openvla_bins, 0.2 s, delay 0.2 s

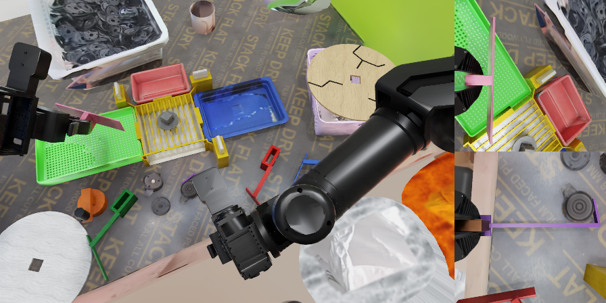R 5 187 653, -8 27 96, 88 -43 20, 14. L -316 -58 665, 15 -5 99, 96 26 -13, 12. Camera 705, 0 -44 -90

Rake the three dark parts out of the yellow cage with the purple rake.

148 120 110 129 121 116 0 166 137 129 128 118 101 0
